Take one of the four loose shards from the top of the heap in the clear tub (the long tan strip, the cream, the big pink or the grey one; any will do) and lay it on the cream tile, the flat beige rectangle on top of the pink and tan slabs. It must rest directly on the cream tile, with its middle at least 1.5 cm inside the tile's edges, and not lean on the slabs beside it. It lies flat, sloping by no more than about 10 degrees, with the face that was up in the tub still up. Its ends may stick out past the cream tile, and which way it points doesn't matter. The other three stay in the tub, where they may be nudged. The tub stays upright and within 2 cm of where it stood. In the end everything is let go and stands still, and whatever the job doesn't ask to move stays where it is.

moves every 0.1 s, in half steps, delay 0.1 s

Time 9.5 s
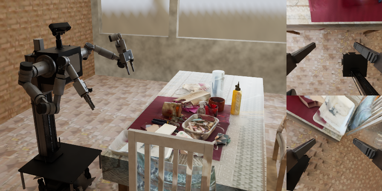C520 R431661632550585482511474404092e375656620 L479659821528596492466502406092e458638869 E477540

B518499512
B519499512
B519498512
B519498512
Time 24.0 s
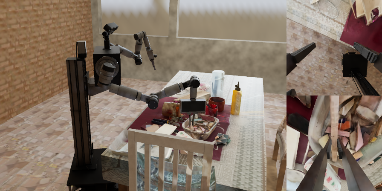C520 R582705667500600500600500503013e519656661 L528659860529596505508502400092e490638895 E477540

R473446496
R453450492
R440452490
R462474493
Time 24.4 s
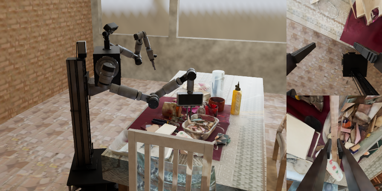C520 R577695666501600500600499503013e519655660 L528659860529596505508502400092e490638895 E477540

R491494497
hold
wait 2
R497500499e499502496
R496504493501504497490e495512483
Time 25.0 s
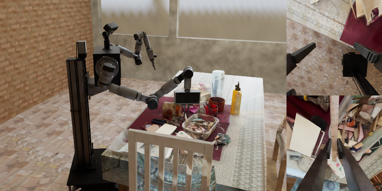C520 R572692665501600500600499503013e518658659 L528659860529596505508502400092e490638895 E477540

R492510488502508493490e487522466
R484514482503508491490e479532452
R472520479502506493490e473536441
R460526479501504496490e466538433
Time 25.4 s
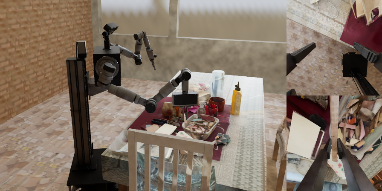C520 R569694663506600502600494498013e515662651 L528659860529596505508502400092e489638895 E477540

R444532482e460538427
R430536484500498500490e454536427
R418540486497494505490e453532431
R414540487497492509490e455524437
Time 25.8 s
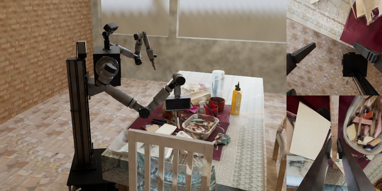C520 R557701660507600502600493498013e507670637 L528659860529596505508502400092e489638895 E477540

R419534490497492509490e460518446
R432526492497494509490e466512460
R456518493498496507490e479506475
R482506497e491502490
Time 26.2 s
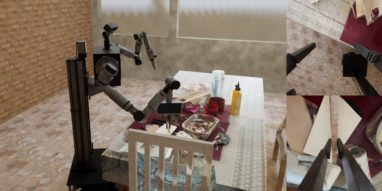C520 R543707659501600500600499502013e500673628 L528659860529596505508502400092e490638895 E477540

R496500499
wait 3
R500504500
R500506500
R497506499
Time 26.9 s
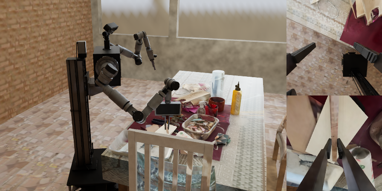C520 R541708658500600500600500503013e499674627 L528659860529596505508502400092e490638895 E477540

R500506500
R500506500
R500504500
R500506500
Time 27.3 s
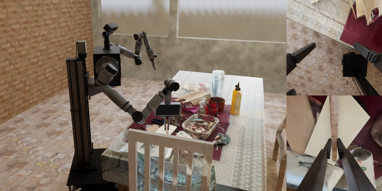C520 R541709658500600500600500503013e498674626 L528659860529596505508502400092e490638895 E477540

R500506500
R500506500e496496489
R500506500e498496486
R500500500
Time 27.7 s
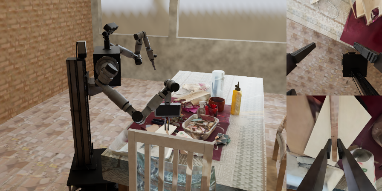C520 R541710658500600500600500503013e497674625 L528659860529596505508502400092e490638895 E477540

R500500500
R500500500
R500498500
R498496501
R498496501
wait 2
R500498500500500500524
R500498500500500500524
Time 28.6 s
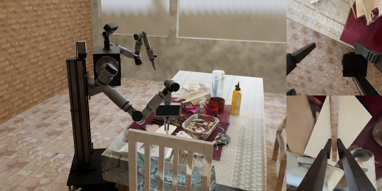C520 R540710658500600500600500503016e498674625 L528659860529596505508502400092e490638895 E477540

R500500500500500500517
hold
hold
hold
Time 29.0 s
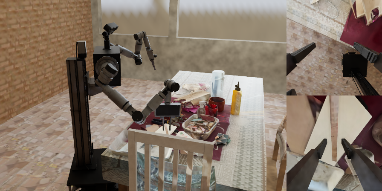C520 R540710658500600500600500503036e498673625 L528659860529596505508502400092e490638895 E477540

hold
R499480498
R500460500
R503436501500500487500
R503422501501500477500
R502418499502500472500
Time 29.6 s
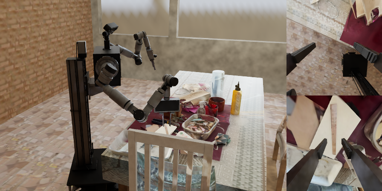C520 R541700658505600500600495503036e501671625 L528659860529596505508502400092e489638895 E477540

R504416499500500468500
R502452499500500481500
R502488499e503488489
Re501492489
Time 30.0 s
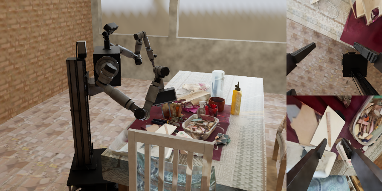C520 R541687658522598501598478503036e504667625 L528659860529596505508502400092e490638895 E477540

hold
hold
hold
hold
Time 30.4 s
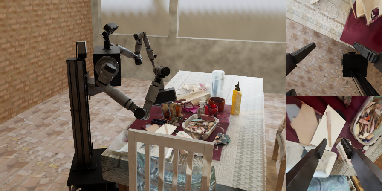C520 R541687658521598500598479503036e503667623 L528659860529596505508502400092e490638895 E477540

hold
hold
hold
hold
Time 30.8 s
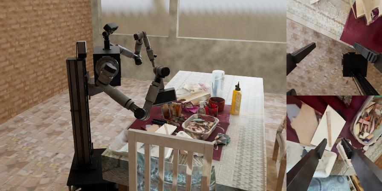C520 R541687658521598500598479503036e503667623 L528659860529596505508502400092e490638895 E477540

hold
hold
hold
hold
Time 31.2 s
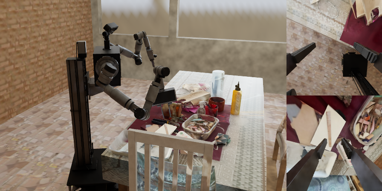C520 R541687658521598500598479503036e503667623 L528659860529596505508502400092e490638895 E477540

hold
hold
hold
hold
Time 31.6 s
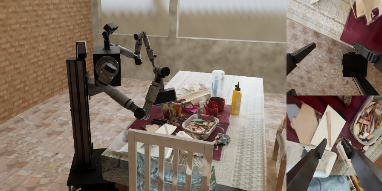C520 R541687658521598500598479503036e503667623 L528659860529596505508502400092e490638895 E477540

done
